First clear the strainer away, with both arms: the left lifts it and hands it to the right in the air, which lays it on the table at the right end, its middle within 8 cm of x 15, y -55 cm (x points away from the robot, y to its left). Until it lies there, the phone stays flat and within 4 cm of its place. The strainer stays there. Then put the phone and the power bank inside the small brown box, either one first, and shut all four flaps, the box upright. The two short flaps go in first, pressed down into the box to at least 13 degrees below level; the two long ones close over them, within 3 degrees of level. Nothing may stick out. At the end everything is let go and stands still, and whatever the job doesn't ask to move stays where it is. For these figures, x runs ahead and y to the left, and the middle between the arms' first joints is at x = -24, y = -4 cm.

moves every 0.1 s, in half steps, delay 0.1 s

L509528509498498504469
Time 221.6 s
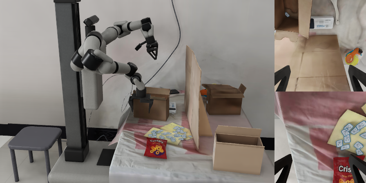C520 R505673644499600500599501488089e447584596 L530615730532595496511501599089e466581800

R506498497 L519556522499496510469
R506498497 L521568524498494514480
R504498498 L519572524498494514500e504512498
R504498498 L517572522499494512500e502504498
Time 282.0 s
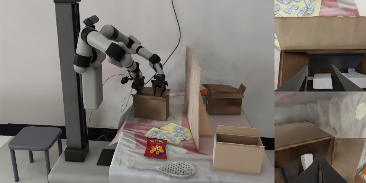C520 R505665709512588546525453585003e471579614 L532666694482579441405500530035e483600786

R488466431517502494500 L518478572490498503500
R485482455510502497500 L508494549495496507500
R489484455510502497500 L516494551494496505500
R482480450514498496500 L518488556490500503500
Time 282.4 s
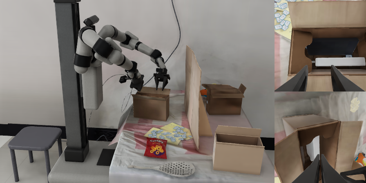C520 R503659698516583554525444579003e458572606 L535661705481575437405501530035e478595791

R478482428516502496500 L525488576490498503500
R490486451510504497500 L516498557496496504500
R489498453 L513506547
R480506450506498499500 L516510553494498503500
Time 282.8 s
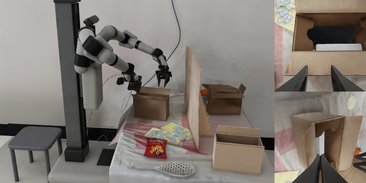C520 R500657688518578559524438575003e447569603 L539660717480572434405501530035e475594794

R484508447 L520510552
R496528466 L510532533
R499544492 L501548508
R501538526 L493530473
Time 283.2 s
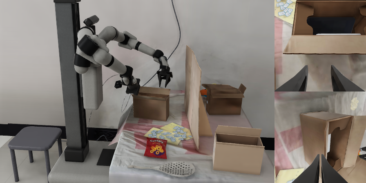C520 R498661680519577561522437574003e443569602 L541664725479571433404500529035e475596794

R510516549 L487506451
R513488563 L487474437
R515474565 L489460435
R515486561 L487474439
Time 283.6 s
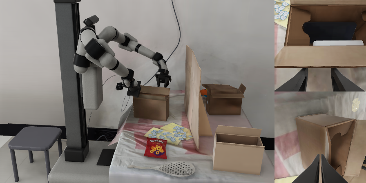C520 R500664688518577561523437574003e451573603 L538666717478571433404499530035e476598793

R512502553 L488490443
R506508538 L489498457e506518495
R503512526 L492508469e504522496
R508516515 L496516478
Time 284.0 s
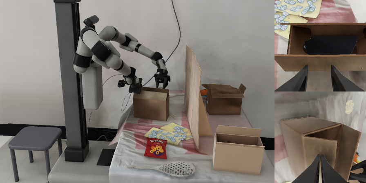C520 R502664697518577562522436573003e458576605 L536664708479571433405500530035e477598792

R506518513 L496518480
R505516511 L496514482
R505510508 L496512486
R504510504 L499510490
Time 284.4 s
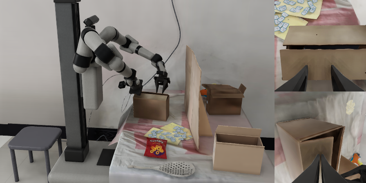C520 R503667700518577562523436573003e461579606 L535666704479571432405500530035e478601791

R504510500 L499512494
R504512500 L500512496
R504510500 L500512496
R502510500 L502512496
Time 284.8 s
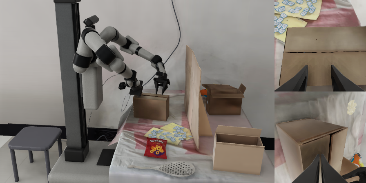C520 R503669700518577562523436573003e462580606 L535668703479570432405500530035e479602791

R502510500 L502512498
R504510500 L502510498
R504508500 L500510498
R504506498 L500510500
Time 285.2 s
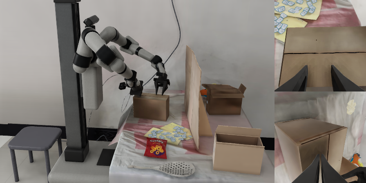C520 R503669701518576562522435573003e462581606 L535668703479570432405500530035e479603791

R504506498 L500510500
R504506498 L500510500
R504506498 L500510498
R504506498 L500510500
R504506498 L500510498
R506476479498502500540 L501472524500498500540
R508446461498502500540 L501434548500498500540
R508428443498502500540 L504408570502498500540
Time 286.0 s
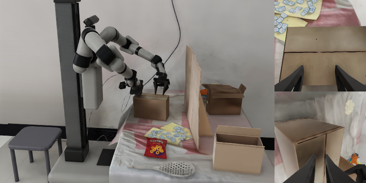C520 R503667700518576562522435573025e461579606 L534667705478570432405499530058e478601791

R508422445500502498540 L512394569502498496522
R506434463500502498540 L504434540500500496511
R503456475500502500528 L500476514
R500472484500500502512 L494500497
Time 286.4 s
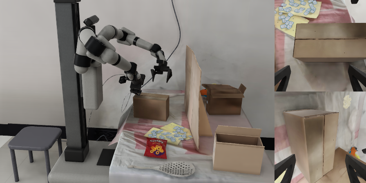C520 R504655690519577561523436574082e450570603 L536651716481572433404502529088e472589796

R499476490 L493500495
R503478492 L495498494
R501482494 L498498496
R499484494
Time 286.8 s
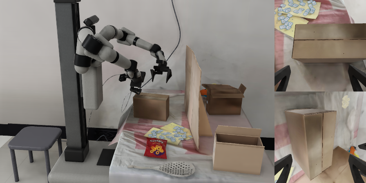C520 R504651688518577561523436574088e447567603 L536651716480571433404501529088e472589796

R500484496
R502484496
R500484496
R500486498
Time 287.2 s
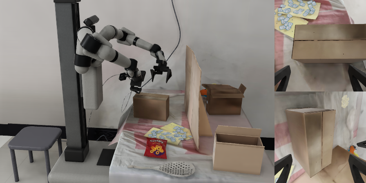C520 R504650687518577561523436574088e446567603 L536651716480571432404501529088e472589796

R500490500
R498492502
R498494502
R498494502
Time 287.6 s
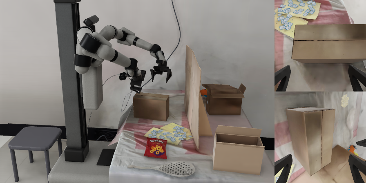C520 R505649687518577561523436574088e445566603 L535651716480571432404501529088e472589796

R498496502
hold
hold
hold
